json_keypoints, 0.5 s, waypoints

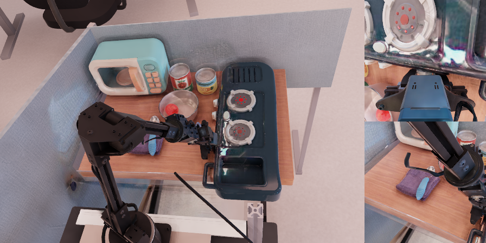R 283 -134 27, 47 -13 -87, -88 -2 -47, 26. Camera -198 -259 740, 59 23 -77, 14 -97 -18
{"arm": {"points": [227.6, -118.4, 131.9, 304.0, -133.9, 37.7, 263.0, -135.0, 16.1]}}

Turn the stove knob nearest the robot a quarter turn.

{"arm": {"points": [202.0, -116.3, 116.8, 284.4, -134.3, 30.9, 268.9, -134.4, 18.3]}}
